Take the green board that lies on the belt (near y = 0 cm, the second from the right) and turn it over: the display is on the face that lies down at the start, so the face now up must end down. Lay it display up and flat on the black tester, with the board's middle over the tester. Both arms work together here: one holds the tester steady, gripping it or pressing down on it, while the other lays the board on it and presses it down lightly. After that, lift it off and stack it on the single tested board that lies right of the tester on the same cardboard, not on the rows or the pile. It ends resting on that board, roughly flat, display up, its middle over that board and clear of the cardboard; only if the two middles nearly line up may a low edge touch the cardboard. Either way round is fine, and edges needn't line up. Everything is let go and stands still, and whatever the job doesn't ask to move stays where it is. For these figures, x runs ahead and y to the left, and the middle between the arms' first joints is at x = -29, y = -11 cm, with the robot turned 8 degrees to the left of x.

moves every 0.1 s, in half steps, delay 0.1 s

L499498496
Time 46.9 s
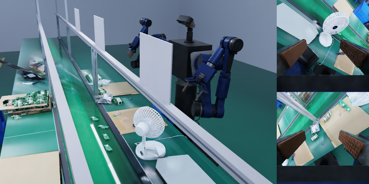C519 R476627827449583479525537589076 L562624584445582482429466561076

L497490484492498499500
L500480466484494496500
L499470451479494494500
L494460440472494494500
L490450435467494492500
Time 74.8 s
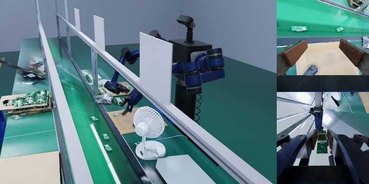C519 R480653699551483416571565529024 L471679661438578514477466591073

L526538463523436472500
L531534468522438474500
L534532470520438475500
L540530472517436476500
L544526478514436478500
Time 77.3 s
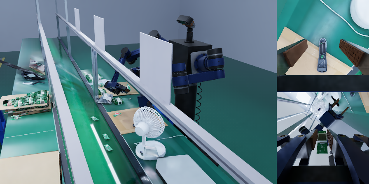C519 R480653699551483416571565529024 L516692646521597485441500419074

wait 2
R503502499
R510510491499500508490
R519520483499500521490
R526528475498498529490
R532534469495498537490
R540542466493498544490
R541548464492496552490
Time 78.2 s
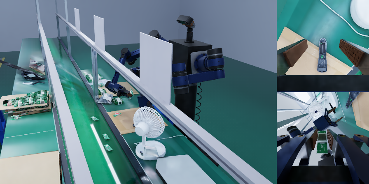C519 R485660694553492416555579527024 L516692646521597485441500419074

R542552460490492558490
R542554460486490561490
R541554457484490567490
R536554458483488570490
R532550458481484572490
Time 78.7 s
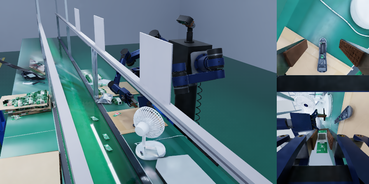C519 R497677682556519419492598517024 L516692646521597485441500419074

R525546456478484573490
R520540456476482572490
R513536458477482570490
R511528457477480568490
R509518458478480567490
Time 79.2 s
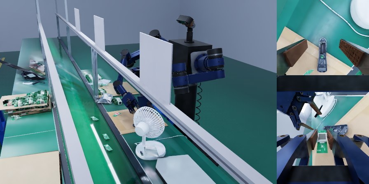C519 R502688671550538422433574493024 L516692646521597485441500419074

R506512460479482563478
R505506463480482556500
R501502467482484551500
R500500500500500500500
R500500500500500500500
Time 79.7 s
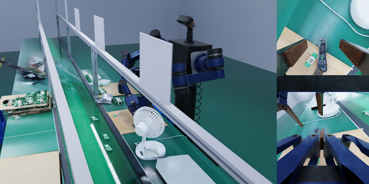C519 R503691661538548421408524470000 L516692646521597485441500419074

R493502489494496517500
R501500496
hold
hold
R505500510501500504539
R508502518499498508539
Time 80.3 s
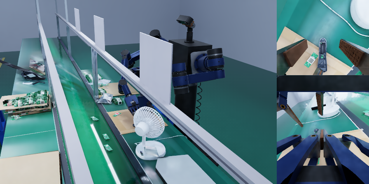C519 R502692661537549421407520469000 L516692646521597485441500419074

R507502517499498508531
R507502515499500508512
R507502515499500508500
R507502515499498508500
R504502512500498506500
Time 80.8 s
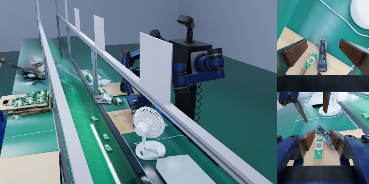C519 R504692665534551421406512468038 L516692646521597485441500419074

R504504512498500506500
R504502512498500506500
R505502510501498504500
R504502508500498506500
R504502508
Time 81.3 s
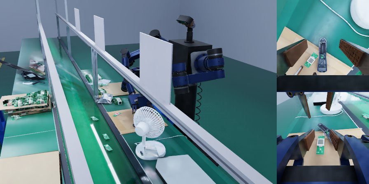C519 R506693668532552421406506467038 L516692646521597485441500419074

R504502508499500504500
R502500505
R502500505
R500502506501500503500
R500502506
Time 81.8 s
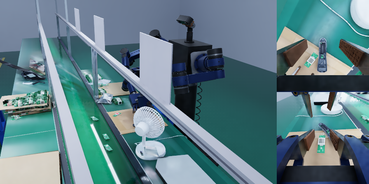C519 R506693669530553420406503466038 L516692646521597485441500419074

R501500503
R503500503499500502500
R502500505
R502502505
R501502504499500502500
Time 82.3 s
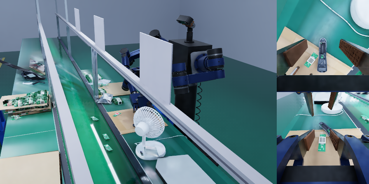C519 R507693671529553420406502466038 L516692646521597485441500419074

R501502504
R502500505499500502500
R502500505
R503502503501498503500
R501502503
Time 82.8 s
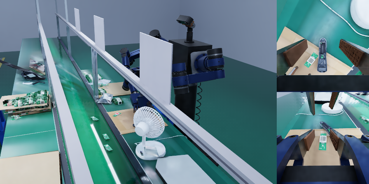C519 R508693672529553420406500466038 L516692646521597485441500419074

hold
hold
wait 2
R502506494
R504510489
R505510487
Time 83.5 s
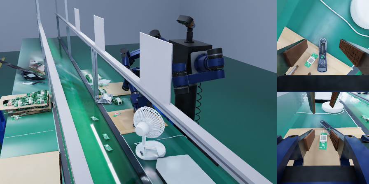C519 R508694671529554421406499466038 L516692646521597485441500419074

R504510489
R503510491
R503510491
R505508491
R504508495
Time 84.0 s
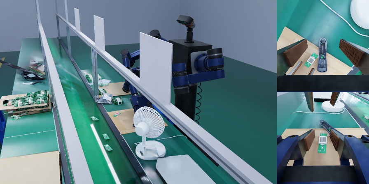C519 R508697668529554421406499465038 L516692646521597485441500419074

R501510496
R501508496
R503508499
R501508498
R501506498
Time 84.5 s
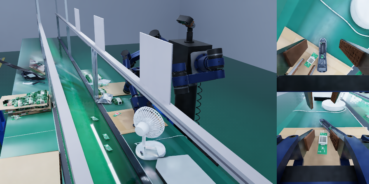C519 R509699668529554421406499465038 L516692646521597485441500419074

R503504499
R501504498
R500504500
R500504500
R500506500
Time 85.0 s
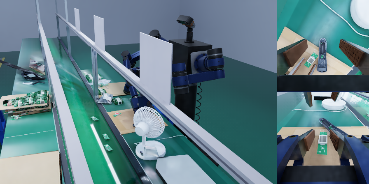C519 R509700667529554421406499465038 L516692646521597485441500419074

R502506501
R502504501
R500504500
R500504500
R500504500
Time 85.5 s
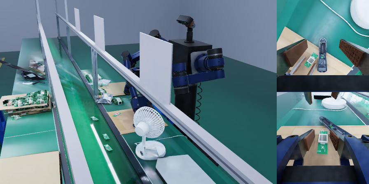C519 R509701667529554421406499465038 L516692646521597485441500419074

R500506500
R500506500
hold
hold
hold
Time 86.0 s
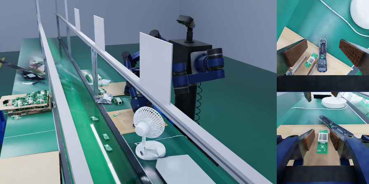C519 R509702667529554421406499465038 L516692646521597485441500419074

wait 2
R500502500
R500504500
R500502500500500500462
R500500500500500500462
R500500500500500500475
R500500500500500500477
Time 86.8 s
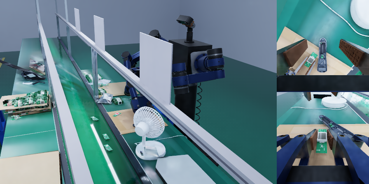C519 R509703667529554421406499465024 L516692646521597485441500419074

R500500500500500500477
R500500500500500500477
R500490500
R500476500
R500482500
R498482499
R500474500
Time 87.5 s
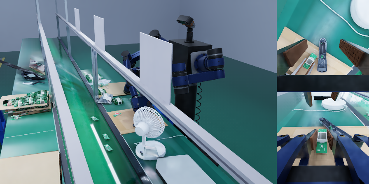C519 R509700667529554421406499466024 L516692646521597485441500419074

R500480500
R498482499
R498476499
R498482499
R498494499
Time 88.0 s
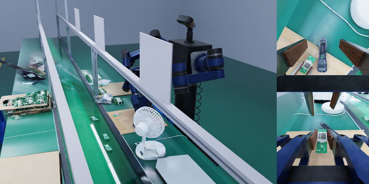C519 R509694667529554421406500466024 L516692646521597485441500419074

hold
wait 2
R485498477499502502490
R460494434502504505490
R461490426504502508490
R484490462
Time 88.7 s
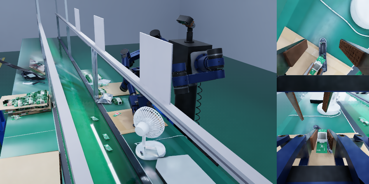C519 R504693661526555421405499468024 L516692646521597485441500419074

R497496490
hold
hold
hold
R502506501 L503510499500502500475
R500510500 L503520497500502500475
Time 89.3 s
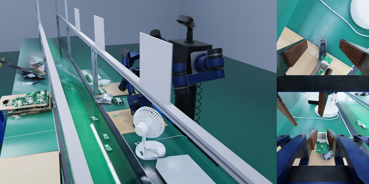C519 R502692656525556421406496467024 L516693646521597485441500419070

R500512500 L503522497500500500483
R502512501 L503520497
R502506501 L503512499
R500506500 L503512499500502500500
R500508500 L503514499
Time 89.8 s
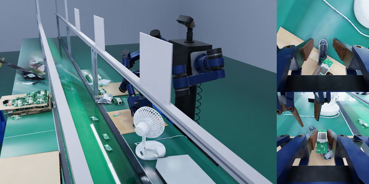C519 R502694656525556421406496467024 L517697646521596484441500419048

R500508500 L503514499
R500506500 L503514499500502500500
R500506500 L503512499
R500506500 L501510498
R500506500 L501510498500502500500
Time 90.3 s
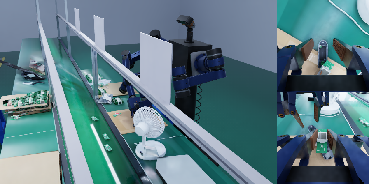C519 R502696656525556421406496467024 L518701645521597484440500420048

L500508500
R500504500 L500506500
L502506501
R502504501 L503508499
L501508498
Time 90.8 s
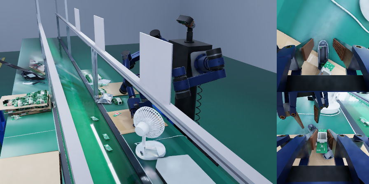C519 R502697656525556421406496467024 L518703645520597484439499420048

R500502500 L500506500
R501502498 L500504500
R501502498 L500504500
R500502500 L500504500
hold
